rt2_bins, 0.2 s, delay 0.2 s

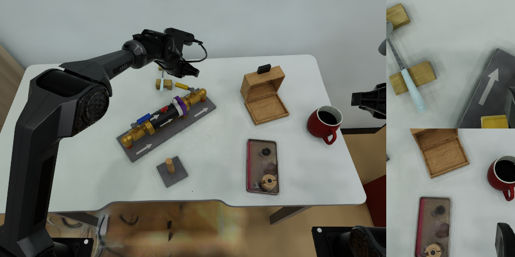R 230 -312 366, 55 -1 -83, -8 -100 -4, 12. L 518 38 148, 41 -23 -88, -47 -88 1, 0. Camera -10 0 728, 48 2 -87, -3 -100 -3

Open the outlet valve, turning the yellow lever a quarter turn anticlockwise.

0 128 128 128 128 128 128 226 128 128 113 128 128 128 255
